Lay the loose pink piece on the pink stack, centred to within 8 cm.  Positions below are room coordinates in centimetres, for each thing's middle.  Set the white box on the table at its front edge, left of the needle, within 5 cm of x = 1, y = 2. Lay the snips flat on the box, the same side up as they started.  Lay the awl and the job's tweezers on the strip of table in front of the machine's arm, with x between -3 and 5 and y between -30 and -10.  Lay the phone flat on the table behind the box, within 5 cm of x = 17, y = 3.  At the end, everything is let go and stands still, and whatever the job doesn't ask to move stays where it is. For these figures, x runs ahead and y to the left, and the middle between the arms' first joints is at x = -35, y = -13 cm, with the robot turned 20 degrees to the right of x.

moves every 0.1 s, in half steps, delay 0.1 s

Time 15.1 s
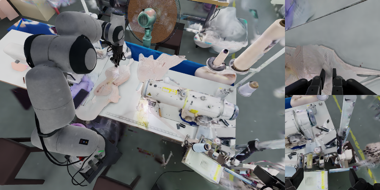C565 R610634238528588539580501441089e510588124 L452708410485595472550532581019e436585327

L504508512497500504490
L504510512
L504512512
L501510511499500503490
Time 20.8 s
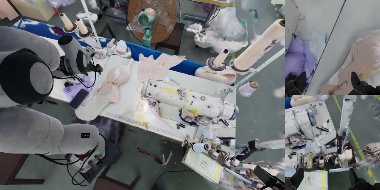C565 R610634238528588539580501441089e510588124 L414702383504599514599494510089e423561286

L470520477513528495500
L469520475511516495500
L468522476512518496500
L468522482517528498500
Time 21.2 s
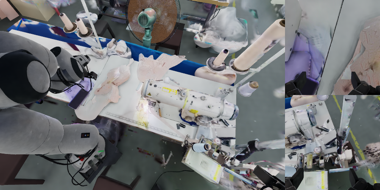C565 R610634238528588539580501441089e510588124 L407706377509597520600492495089e422561285

L454534467519530497500
L457534468516528501500
L468526481516524501500
L472524485513518500500
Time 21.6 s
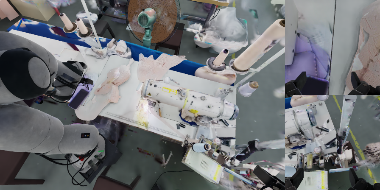C565 R610634238528588539580501441089e510588124 L401710372514595527597492477089e421561287

L481520489510512502500
L487514497507508501500
L489512497504506500500
L489512497504506500500
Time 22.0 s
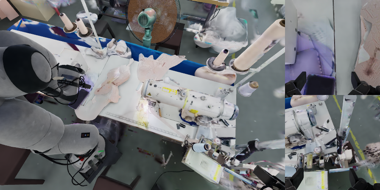C565 R610634238528588539580501441089e510588124 L397715369517593532594495467089e420562291

L489510497504506500500
L492510497504506500500
L490512498504506500500
L491508500
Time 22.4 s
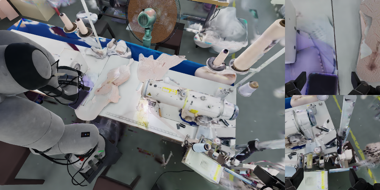C565 R610634238528588539580501441089e510588124 L395717368518592534592496462089e419563293

L496504502
hold
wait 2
L491520500505508502500
L481536498510514502500
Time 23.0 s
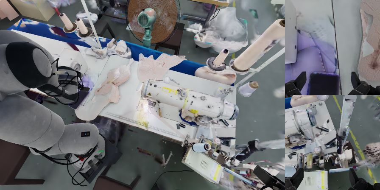C565 R610634238528588539580501441089e510588124 L394718367518592535592497460089e418564295

L482532500507510501500
L487522505504506500500
L495520503504504500500
L495522498
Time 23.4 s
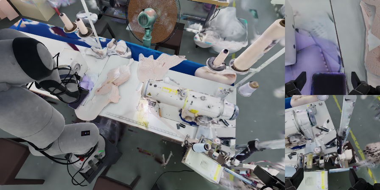C565 R610634238528588539580501441089e510588124 L392724367521590538589499454089e416566301

L495520503
L499512503
L500518500
L498514501
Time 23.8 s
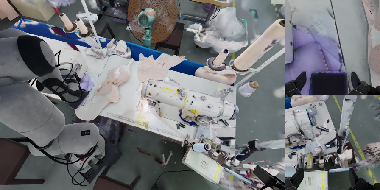C565 R610634238528588539580501441089e510588124 L391728367521590538588499453089e415568305

L499512503
L500512500
L498516501
L498512501
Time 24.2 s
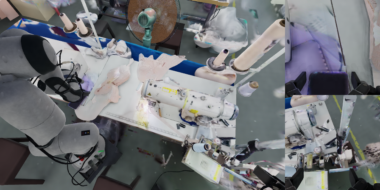C565 R610634238528588539580501441089e510588124 L391730367521590538588499453089e414570307

L498504501
hold
hold
hold
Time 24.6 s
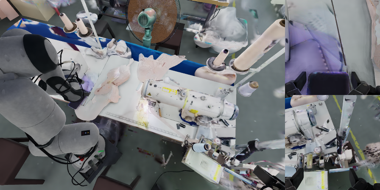C565 R610634238528588539580501441089e510588124 L391731367521590538588499453089e414571309

hold
hold
hold
hold
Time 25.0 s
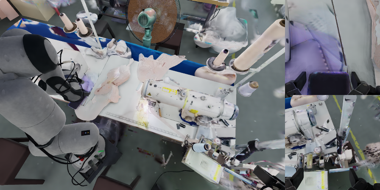C565 R610634238528588539580501441089e510588124 L391731367521590539588499453089e414571308

hold
hold
hold
hold
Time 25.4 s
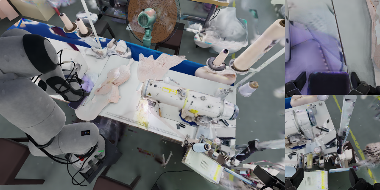C565 R610634238528588539580501441089e510588124 L391731367521590539588499453089e414571308

L500500500501500502460
L500500500501500502460
L500500500500500500460
L501500502498500501460
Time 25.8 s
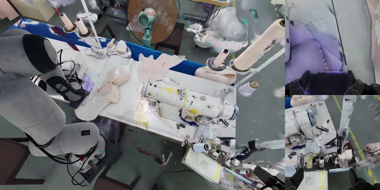C565 R610634238528588539580501441089e510588124 L391731367520590539588500453078e414571308

L501500502500500500460
L501500502500500500460
hold
hold
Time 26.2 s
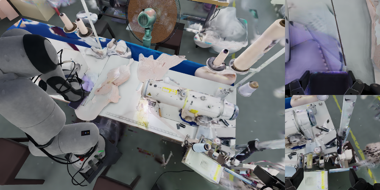C565 R610634238528588539580501441089e510588124 L391731367520590539588500453078e414570308

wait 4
L497498499500504500490
L496494500500508500490
L488494499500516500490
L487494500500522500490
L488498499499516498490
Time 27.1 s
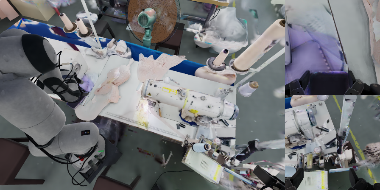C565 R610634238528588539580501441089e510588124 L390730367523590537584501445078e413570308

L491500500499514498490
L491502500500520500490
L487500500500518500490
L488502499500512500490
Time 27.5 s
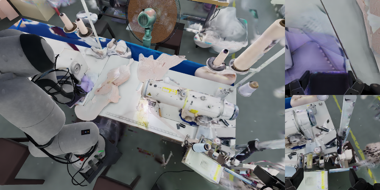C565 R610634238528588539580501441089e510588124 L388730367528590533576500435078e412571308

L496506500500510500490
L500506500
hold
hold
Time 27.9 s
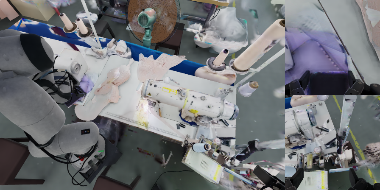C565 R610634238528588539580501441089e510588124 L386731367530590532572500431078e411572309

hold
hold
L500498500500500500514
L500498500500500500511
L500498500500500500511
